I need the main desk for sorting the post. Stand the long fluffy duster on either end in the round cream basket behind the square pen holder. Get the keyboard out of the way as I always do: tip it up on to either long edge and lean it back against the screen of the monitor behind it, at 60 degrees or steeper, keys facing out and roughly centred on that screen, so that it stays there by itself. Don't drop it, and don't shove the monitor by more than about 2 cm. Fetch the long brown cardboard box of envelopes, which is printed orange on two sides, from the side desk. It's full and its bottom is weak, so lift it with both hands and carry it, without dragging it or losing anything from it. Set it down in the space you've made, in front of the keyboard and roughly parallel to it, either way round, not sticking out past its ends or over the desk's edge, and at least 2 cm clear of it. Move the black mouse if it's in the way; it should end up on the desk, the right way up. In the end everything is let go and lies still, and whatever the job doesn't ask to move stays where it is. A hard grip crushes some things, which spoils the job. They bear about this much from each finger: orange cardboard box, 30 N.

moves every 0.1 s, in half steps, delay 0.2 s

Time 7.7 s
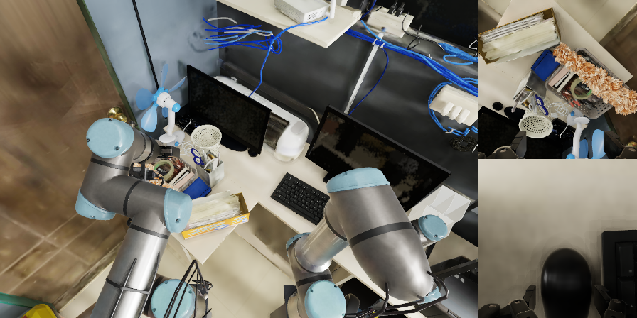C555 R649768328506600507421500561058 L439668369502587549400501501087

R502500500502500500460
R500500500500500500460
hold
hold
hold
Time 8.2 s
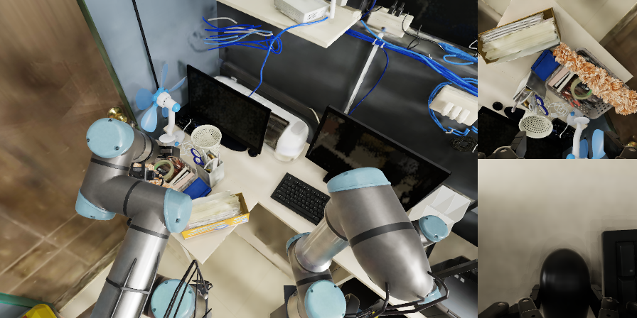C555 R649768328506600507421500561058 L439668369502587549400501501087

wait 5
R500490496
R499482492
R496478482
R496476476
R495478470
R494486476
R494492476
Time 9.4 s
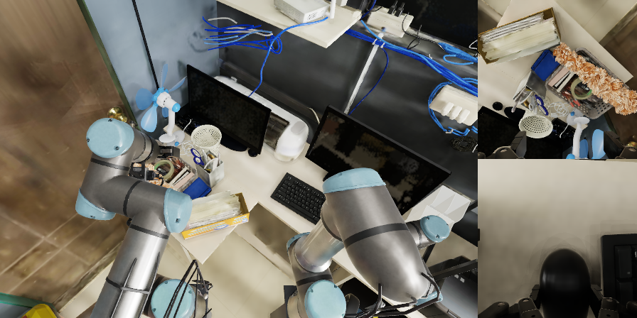C555 R649766326506600507421500561058 L439668369502587549400501501087

R494496476
R494498474
R494498474
R494500476
R494500480
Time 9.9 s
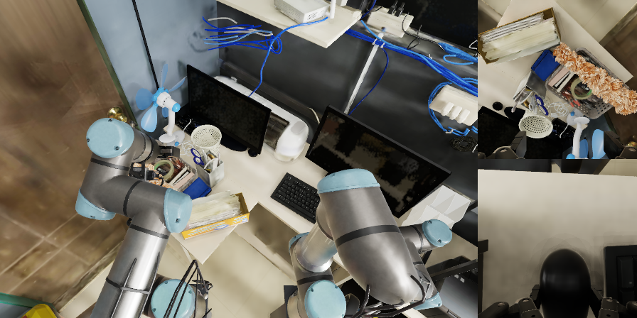C555 R648765322506600507421500561058 L439668369502587549400501501087

R494502482
R494502484
R497504486
R497504486
R497504488
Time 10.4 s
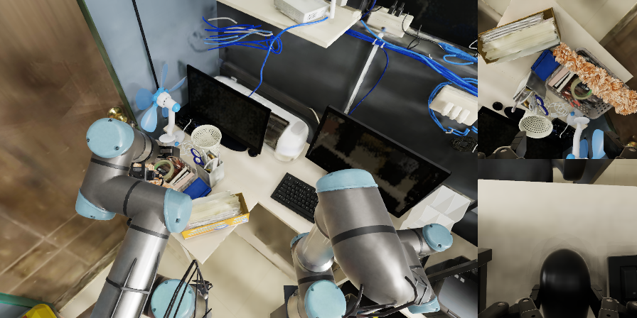C555 R647765319506600507421500561058 L439668369502587549400501501087

R497504488
R497504490
R499504490
R499502492
R499502494
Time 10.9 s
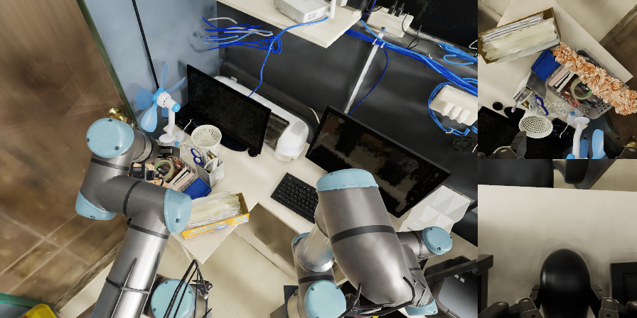C555 R646766318506600507421500561058 L439668369502587549400501501087

R499502494
R500504496
R500506496
R500506496
R500508496
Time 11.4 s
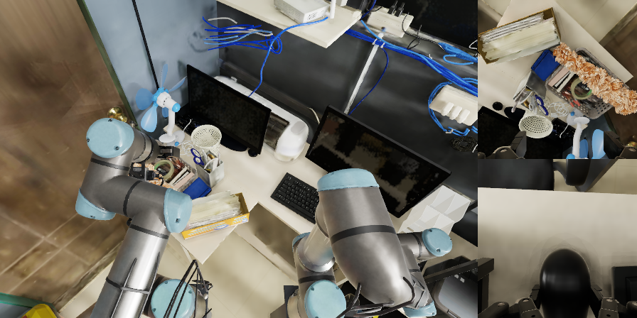C555 R646766317506600507421500561058 L439668369502587549400501501087

R500508496
R500508496
R500508496
R500506498
R500504498
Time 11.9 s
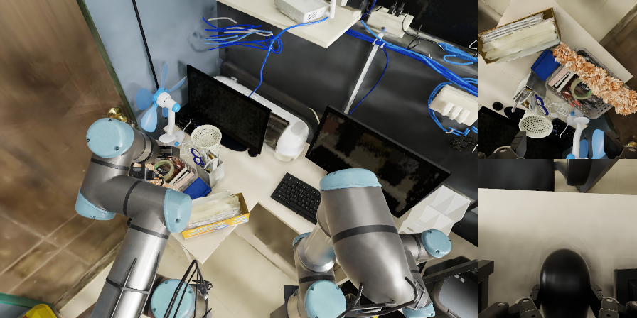C555 R646767316506600507421500561058 L439668369502587549400501501087

hold
hold
hold
R500500500502500500519
R500500500502500500519
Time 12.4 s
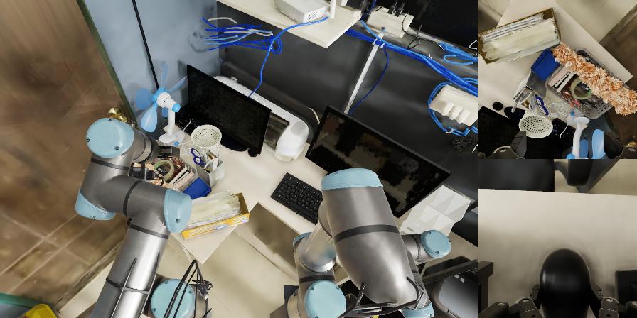C555 R646768316506600507421500561058 L439668369502587549400501501087

R500500500502500500519
R500500500500500500519
R500498500500500500518
hold
hold
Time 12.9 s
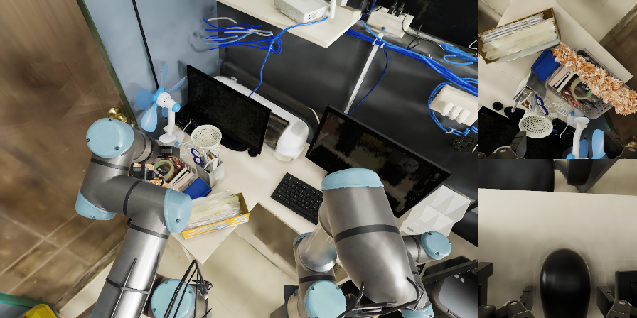C555 R646768316506599508421500561076 L439668369502587549400501501087

hold
hold
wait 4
R498456500
R494412499
R494414499
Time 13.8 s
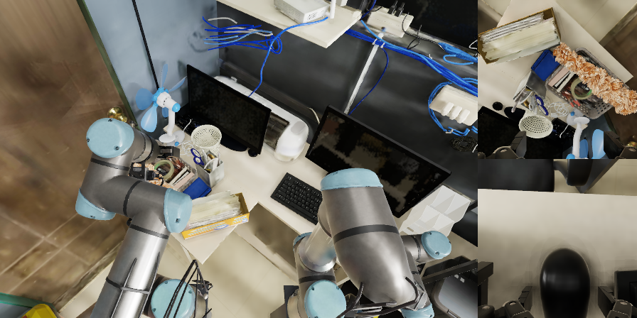C555 R646767316506600508421500561076 L439668369502587549400501501087

R494430499
R496458498
R498478500
R498490500
R500496500
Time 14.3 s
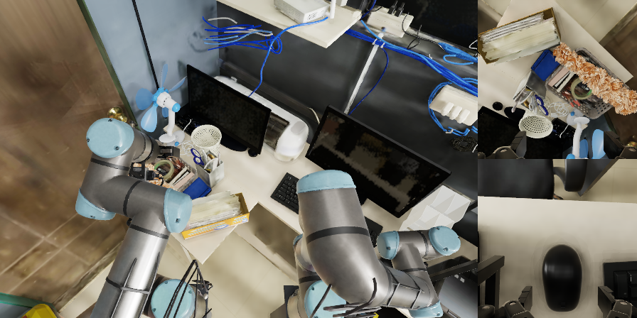C555 R645757316506600508421500561076 L439668369502587549400501501087

hold
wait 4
R500502504500506500500
R501502508502516502500
R501504512504526504500
R502504518506538503500
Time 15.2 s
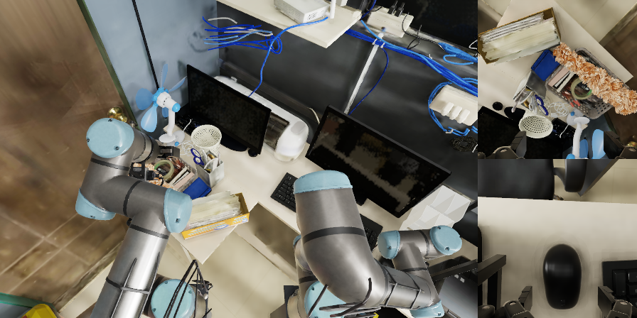C555 R646757316506599508421500562076 L439668369502587549400501501087

R502504522509548505500
R502504526509558505500
R503504530511566507500
R505504534511572509500
R506504538513578509500
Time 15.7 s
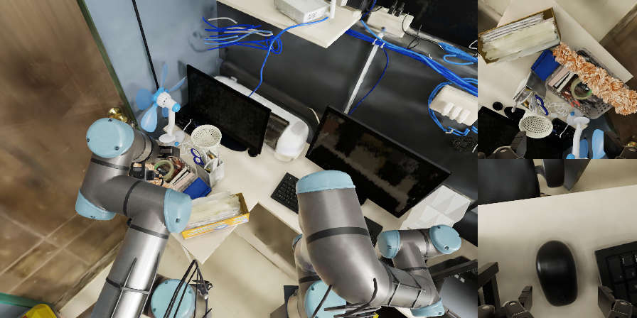C555 R646757319506599510438496578076 L439668369502587549400501501087

R504504540513582511500
R504504542513584513500
R504506542513586513500
R502506542513586515500
R502506540513584515500
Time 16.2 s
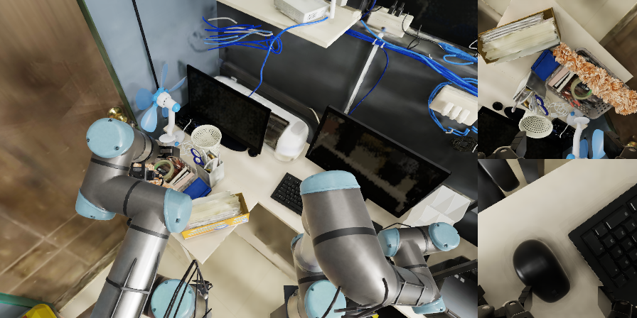C555 R647758324506599514475488596076 L439668369502587549400501501087

R502504538511580515500
R501504536511576515500
R501504534509570515500
R501504530509562513500
R500504526507554511500
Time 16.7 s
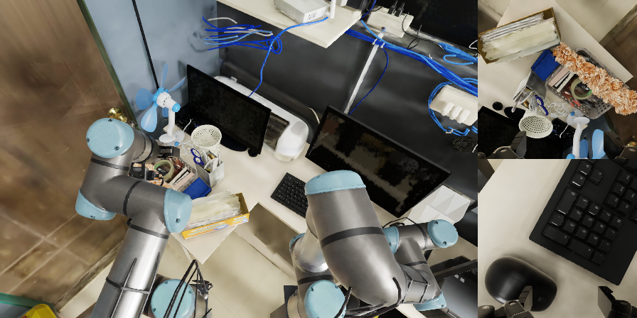C555 R647759330505598518518481597076 L439668369502587549400501501087

R500502522507544509500
R500502516505532508500
R499500512502520504500
R501500506502512502500
R500500504
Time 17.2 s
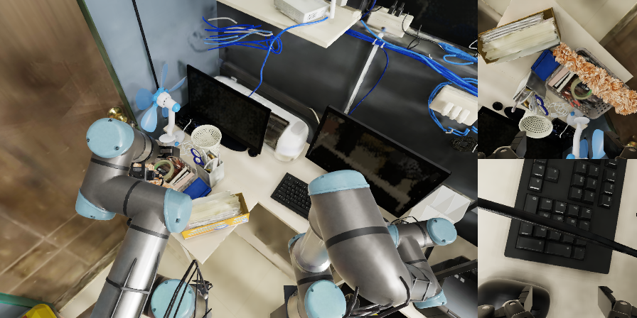C555 R647759333505598520541480589076 L439668369502587549400501501087

hold
hold
L498502504498498500500
L497506512492496499500
L491514527484490498500
